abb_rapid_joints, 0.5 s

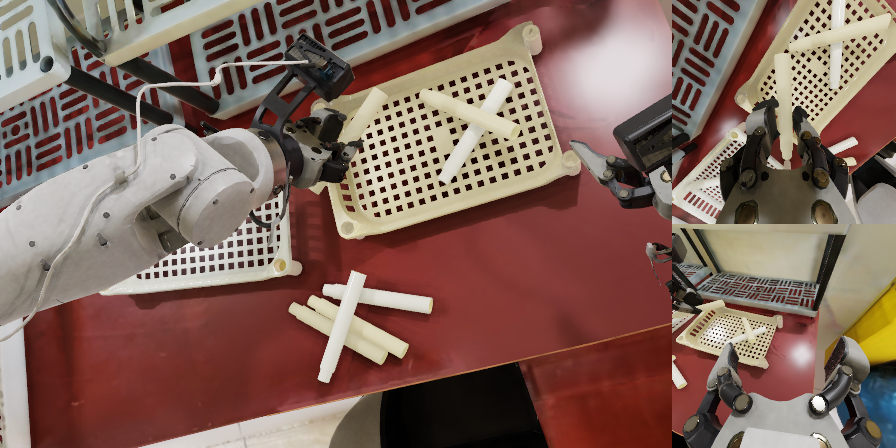R joints -119 -80 124 -124 -62 -36 22, 357 -355 201, 93 24 -28, 26 -97 2, 120. L joints 3 -76 17 -84 3 18 -38, 445 -57 112, 29 -37 -88, -79 -61 -1, 18. Camera 169 -267 857, 23 30 -93, -22 -91 -35
T_ROB_R: MoveAbsJ [-118.5,-80.1,123.8,-124.3,-62.2,-35.9,21.9], vmax, fine, tool0;
T_ROB_R: g_MoveTo 120.2;
T_ROB_L: MoveAbsJ [3.5,-75.5,17.4,-83.9,2.6,18.1,-38.1], vmax, fine, tool0;
T_ROB_L: g_MoveTo 18.5;

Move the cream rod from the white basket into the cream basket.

T_ROB_L: MoveAbsJ [11.6,-84.5,15.7,-75.1,0.5,31.5,-34.5], vmax, fine, tool0;
T_ROB_L: g_MoveTo 0.0;
